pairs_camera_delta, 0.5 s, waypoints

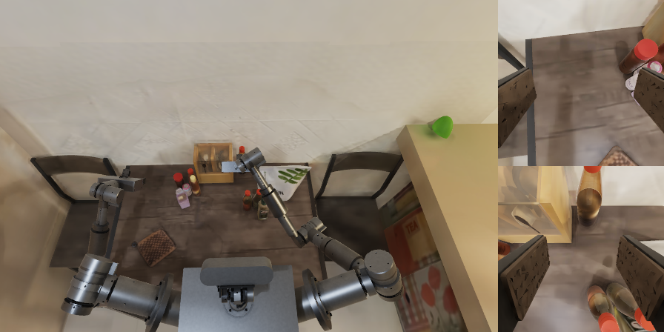R -44 5 1360, -4 2 100, 100 -1 4, 51. L -510 62 1311, 6 -7 100, 99 9 -5, 78. Camera 1397, 1 -54 -84

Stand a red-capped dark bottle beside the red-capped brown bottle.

R: position x=+37 y=+115 z=-37 rotation rx=-6.0 ry=+4.8 rz=+6.6 grip=+3 | L: position x=+2 y=+0 z=+1 rotation rx=+0.1 ry=+0.0 rz=+0.2 grip=-1
